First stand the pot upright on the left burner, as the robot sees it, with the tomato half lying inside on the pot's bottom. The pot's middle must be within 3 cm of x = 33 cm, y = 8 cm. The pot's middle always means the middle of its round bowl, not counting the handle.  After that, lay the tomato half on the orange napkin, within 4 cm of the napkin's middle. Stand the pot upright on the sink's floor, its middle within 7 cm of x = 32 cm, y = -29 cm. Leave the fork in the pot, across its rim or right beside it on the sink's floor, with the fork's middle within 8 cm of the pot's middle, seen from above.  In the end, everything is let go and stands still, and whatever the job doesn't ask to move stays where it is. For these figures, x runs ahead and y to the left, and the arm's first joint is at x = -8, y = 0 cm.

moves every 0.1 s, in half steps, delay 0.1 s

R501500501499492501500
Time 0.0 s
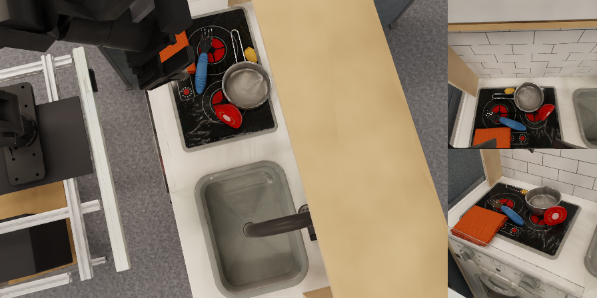C580 R484642314570570516522501402074

R501500501499484504500
R502500504499472507500
R502508507497460513500
R498518509495452517500
R492526512493446520500
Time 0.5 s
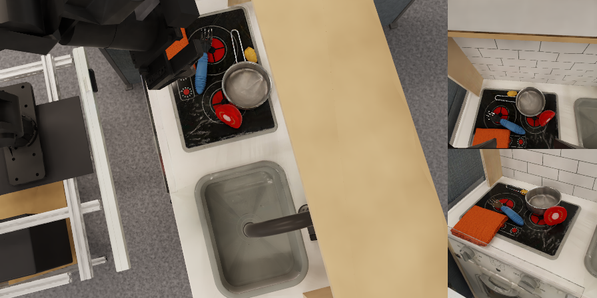C580 R486639314567570525535500406074

R488532513493444520491
R488532513491442522491
R489546512491442522488
R491556508491442519500
R485580502491444519486
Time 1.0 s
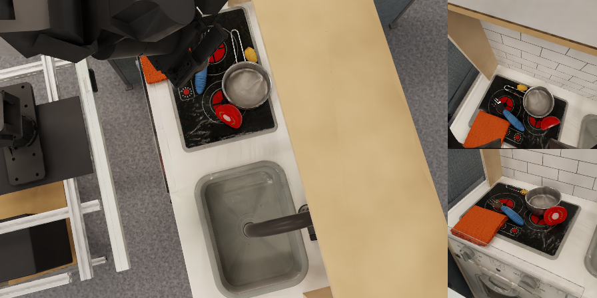C580 R488643315551576540563498422052

R484594500493446517500
R483580501495458514494
R482590503495456514500
R482594505494454513495
R483602507492450515495
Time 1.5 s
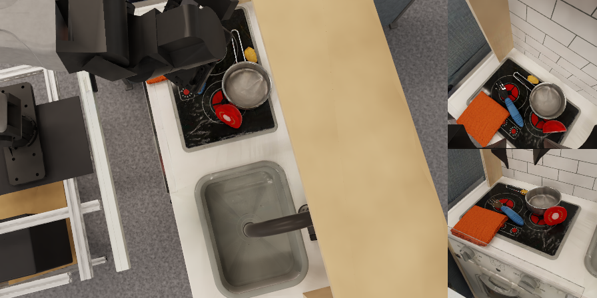C580 R488655315535581547582498442046

R482604508492448515500
R484598512491446513500
R480592514489444512500
R480586514491450510500
R477578514494456510500
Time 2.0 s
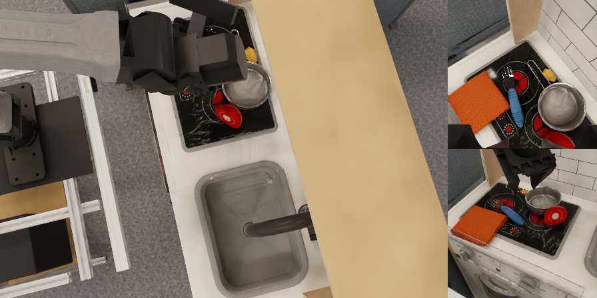C580 R489671315518585549595498469043

R477568514495464509500
R475554510496476510500
R478548510499482510500
R479546508499486510500
R481546507499490510500
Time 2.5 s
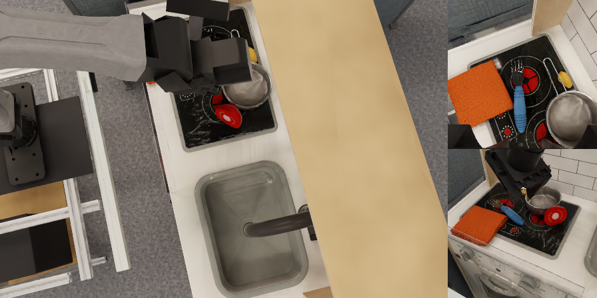C580 R489677316510587549599498483043

R479548508499490510500
R482546508499492510500
R482544508499492510500
R483544507499492510500
R482538505501494508500
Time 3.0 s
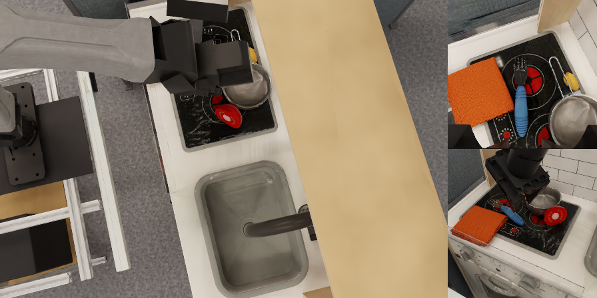C580 R489681317508587549599498487043

R482532505501496508500
R480528504501496508500
R482526505501496508500
R480526504499498510500
R479526506499498510500
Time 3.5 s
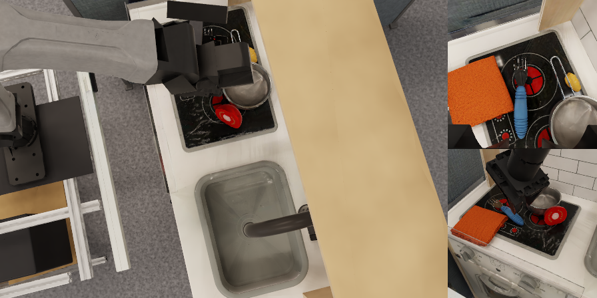C580 R489683317508587549599498488043

R480522504499498510500
R487514502500498506500
R494504500
hold
hold
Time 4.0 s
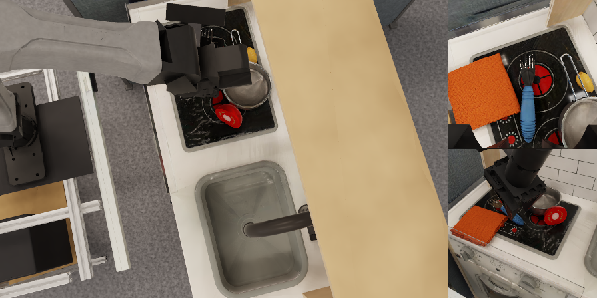C580 R486686317504588548599502489043

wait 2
R501510501
R501520501
R504526504
R507526504
R510520504
R510516506
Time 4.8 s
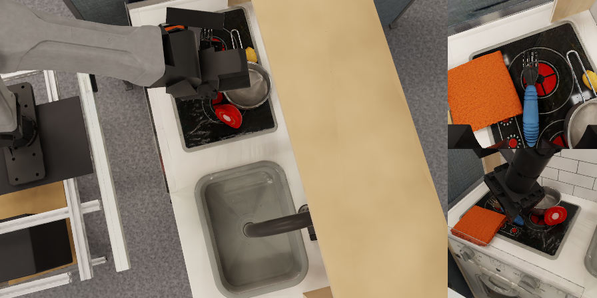C580 R486689317503587548599503489043

R510518506
R507520507
R506520505
R507512504
R507506504
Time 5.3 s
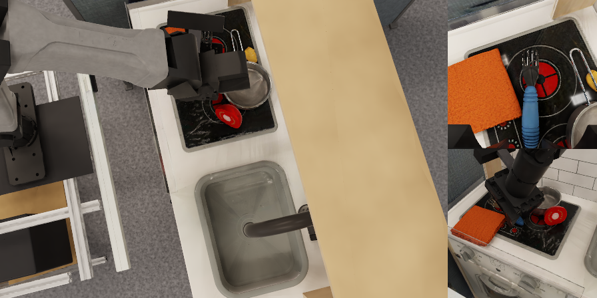C580 R486692318503587549599502490043

R507502504
R506502502
R506502502
R504502504
R503502503
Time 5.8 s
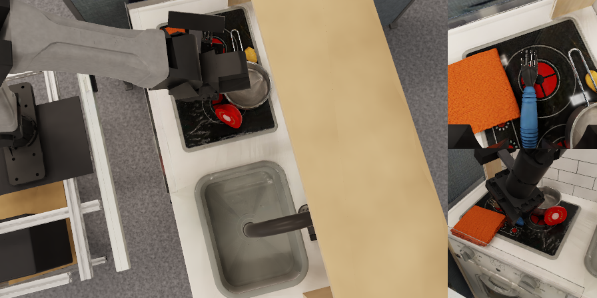C580 R486693318503587549599502490043

hold
hold
hold
hold
R500500500499502501460
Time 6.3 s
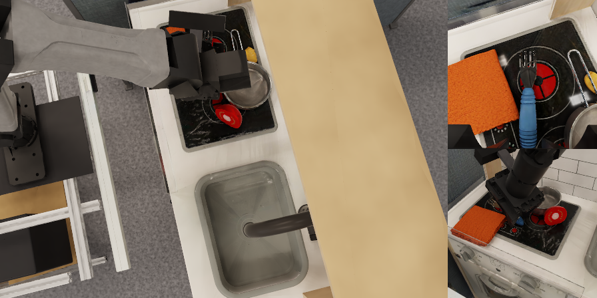C580 R487693318504587549599501490043

R500500500500502500460
R501500499500500500470
R501500499500500500482
R501500499500500500482
R501500499500500500482
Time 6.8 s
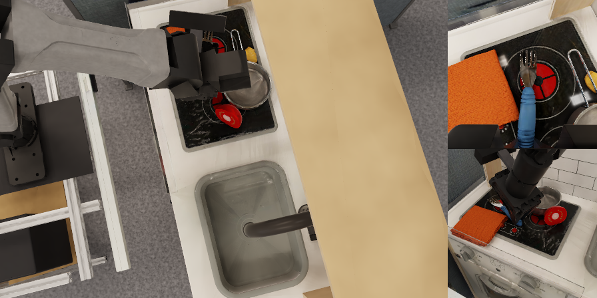C580 R487693318504587549599502489018

R501488499
R501478499
R501462499
R503446500
R504450498
R503460500
R499468499
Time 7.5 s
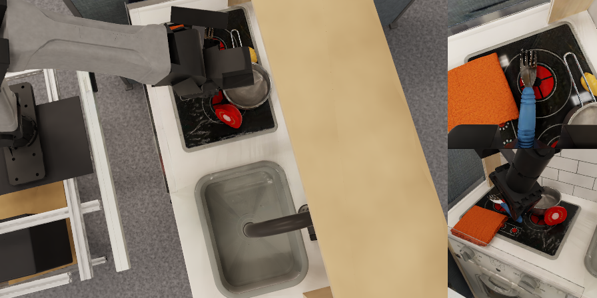C580 R487690319502587549599504489018

R501470499
R504470498
R506470500501500493490
R508472499501500493490
R508480499
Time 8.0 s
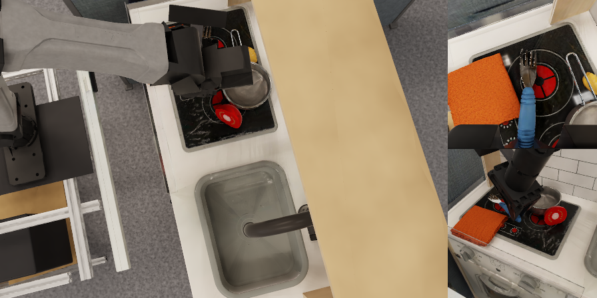C580 R486687318502587549599503489018

R506490500
hold
R497504500
hold
hold
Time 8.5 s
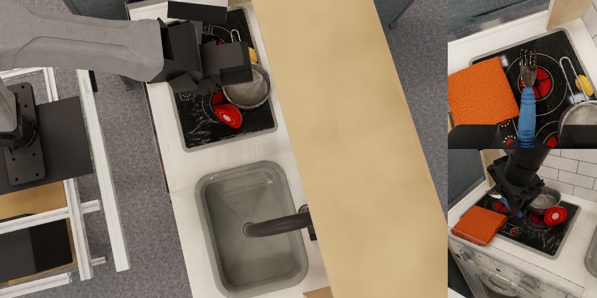C580 R487686319504587549599502489018

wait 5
R498492496500512500490
R498482490500524500490
R496470483500538500490
R494460479499548499490
R492460469497556500490
R490462459496560502490
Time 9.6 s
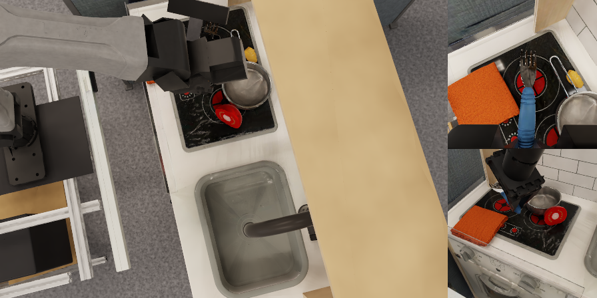C580 R486679317513587548596501471018

R489468453497562503490
R486470450496562504490
R486476450497562503490
R486480453497562503490
R487488454497562503490
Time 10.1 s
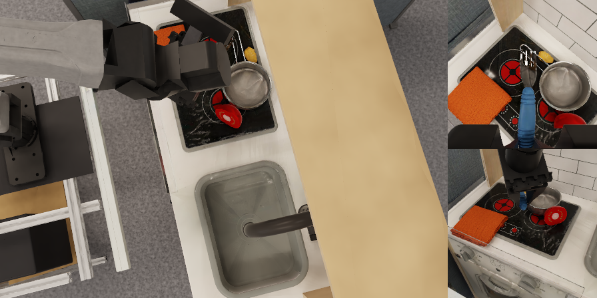C580 R484672310529587540579501439018

R490494457497562503490
R493500459497562503490
R495504461497562503490
R496508462497564500490
R496510462497564500490
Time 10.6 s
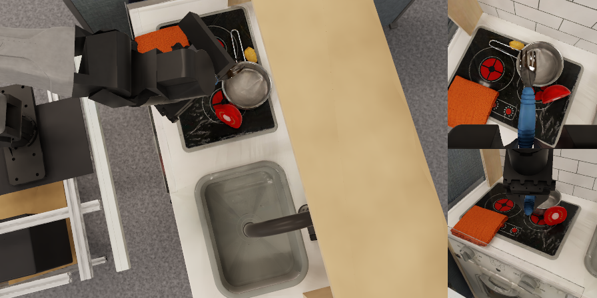C580 R482671304539588527554502416018

R498512463497564500490
R501514463497564497490
R502520464497564497490
R499524465497564497490
R501534466497564497490
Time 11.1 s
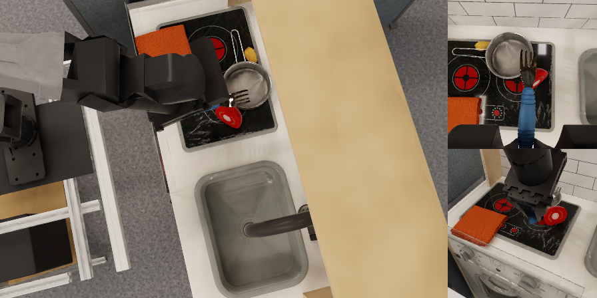C580 R481674299545589512522502402018

R502544467497564497490
R504554474497554497490
R509554481497542495490
R509554487497530495490
R511550488497524497490
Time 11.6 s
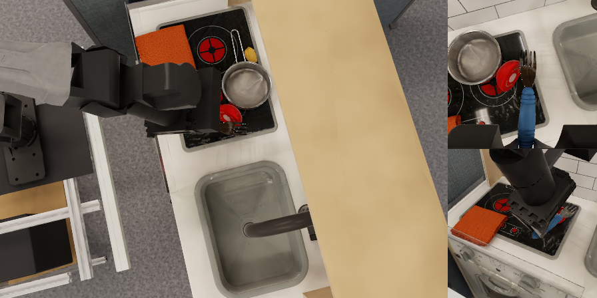C580 R480682295546589498493501400018

R508540491497518497490
R509534492497514497490
R505532494497510497490
R503534497497508500490
R500534497497506500490
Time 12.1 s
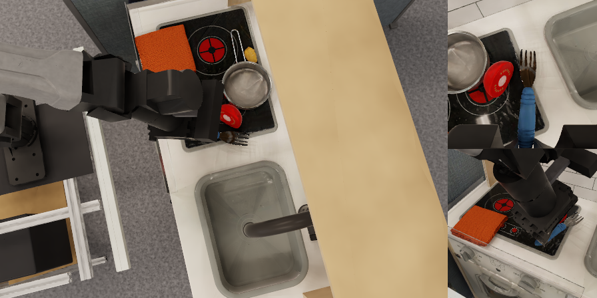C580 R481687294547588494486501401018

R500534497496506502490
R500532497496506502490
R500526497
R497520497
R497516497
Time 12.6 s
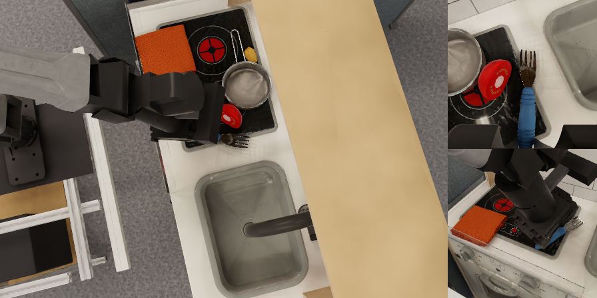C580 R481690294547588493485501401018

R496516496
R494516498
R494516498
R494516498
R496510499
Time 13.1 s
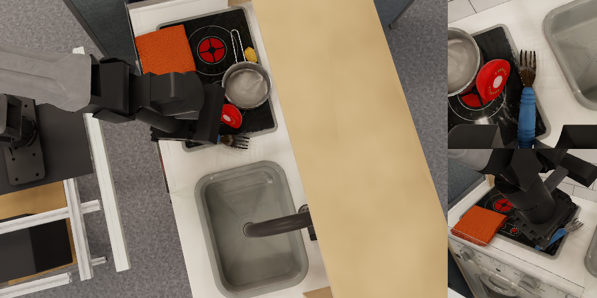C580 R481691294546588492484500401018

R500504497
hold
hold
hold
hold
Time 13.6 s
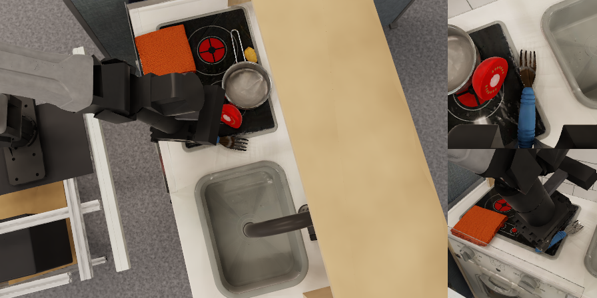C580 R481692294546588491483499401018

hold
R500498500501500501523
R500498500501498501523
R499474501501494499522
R497450503501488496500
R509424511501474487500
R526402515500462479500
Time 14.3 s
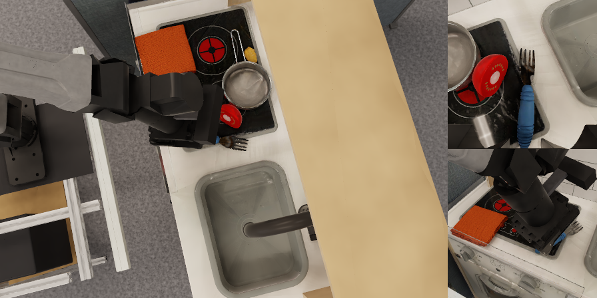C580 R480689294547588492486498401040

R565398529500458470500
R594404538501456469500
R600438541503458476492
R599472542503458481492
R592498541503460487500
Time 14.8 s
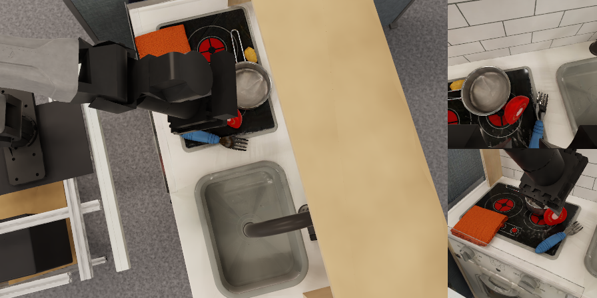C580 R496675299562578505508499400029

R564500533502468491500
R563502532502468489500
R561500530503470487500
R563508529502470489500
R555508525502472489500
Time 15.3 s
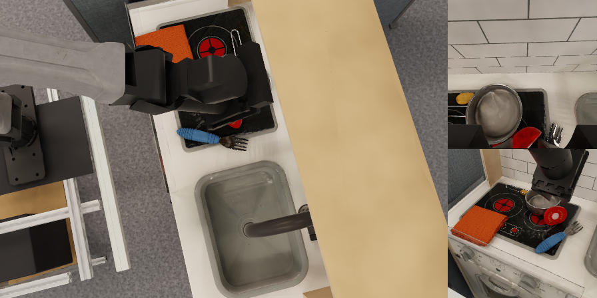C580 R507680303561578515524501403033

R542500522501476490500
R537496519502480489500
R535494518502484489500
R532496515504486490500
R529498515504486490500
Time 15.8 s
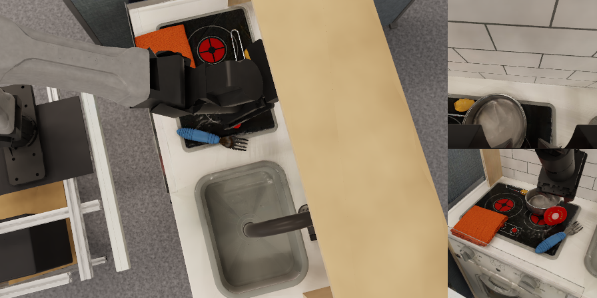C580 R511684305561577521532500405033

R528496514504486490500
R528496514504488490500
R528496511502488491500
R525492508502490491500
R520488507502492491500
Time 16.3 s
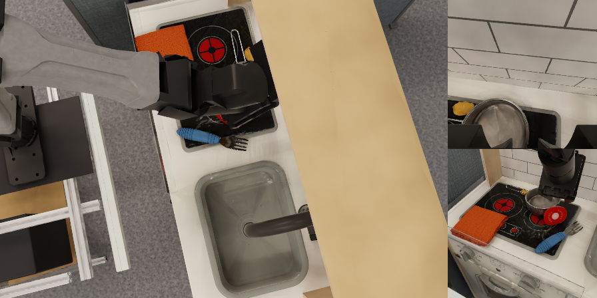C580 R514687306561575525537501407033

R516484506502494491500
R514484505502494494500
R512486505501494496500
R512486505501494496500
R510490504
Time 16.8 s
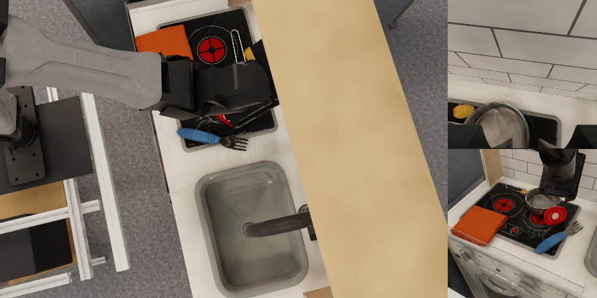C580 R515686307562574526538500408033

R504496501
hold
hold
hold
hold
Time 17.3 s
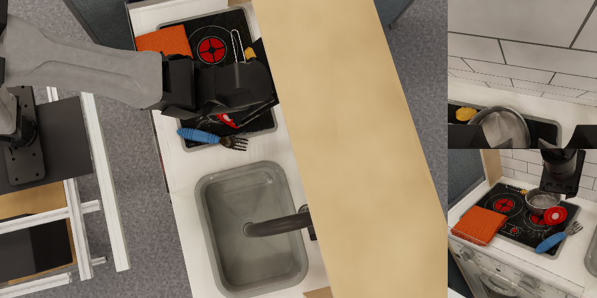C580 R516685307562573528540500408033

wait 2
R503512503
R507522504
R510526504
R511522502
R513512503
R516508503
R514508505
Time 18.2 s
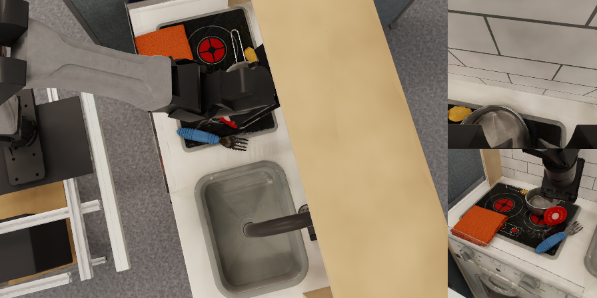C580 R517690307561574528540501408033

R513512503
R512512505
R510506506
R509502505
R506498505
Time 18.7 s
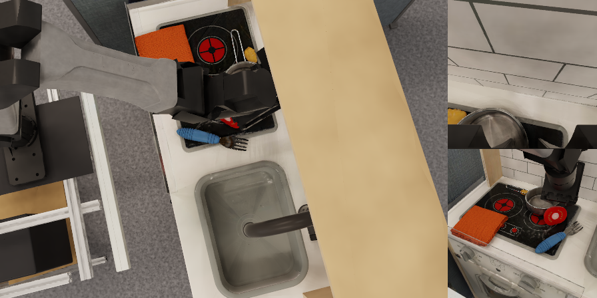C580 R518693308561574528540501408033

R507496504
R504498504
R504498504
R503498503
hold
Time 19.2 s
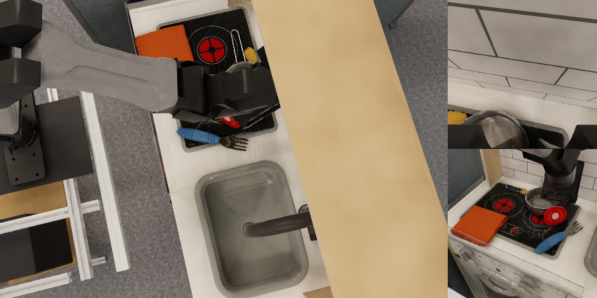C580 R518692308562573528541501409033

hold
hold
hold
hold
hold
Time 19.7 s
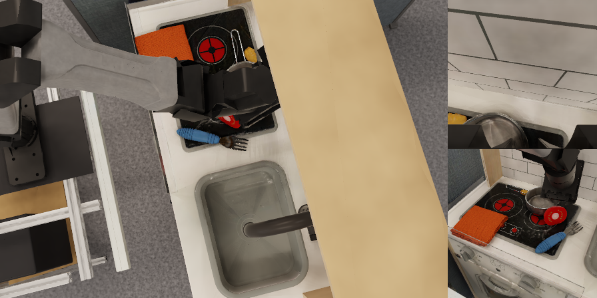C580 R519692308563573527540500408033

hold
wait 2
R497502500501500501467
R497502500501500501467
R497502500500500500481
R497502500500500500494
